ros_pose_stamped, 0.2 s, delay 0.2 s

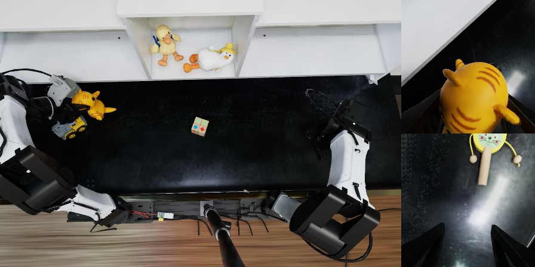R 206 -409 80, 6 -20 -98, -94 -33 1, 53. L 351 357 146, 43 -55 -72, -76 -64 4, 54. Camera 53 -1 870, 25 -2 -97, -3 -100 2
right_pose: {position: {x: 0.2062, y: -0.4086, z: 0.0804}, orientation: {x: 0.812, y: -0.574, z: 0.083, w: 0.064}}
right_gripper: {position: 0.0525}
left_pose: {position: {x: 0.3509, y: 0.3569, z: 0.1455}, orientation: {x: 0.843, y: -0.384, z: 0.334, w: 0.175}}
left_gripper: {position: 0.0540}

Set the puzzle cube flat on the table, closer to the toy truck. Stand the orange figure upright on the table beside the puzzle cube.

right_pose: {position: {x: 0.2070, y: -0.4452, z: 0.0672}, orientation: {x: 0.804, y: -0.591, z: 0.053, w: 0.043}}
right_gripper: {position: 0.0489}
left_pose: {position: {x: 0.3554, y: 0.3559, z: 0.1577}, orientation: {x: 0.835, y: -0.388, z: 0.352, w: 0.168}}
left_gripper: {position: 0.0137}
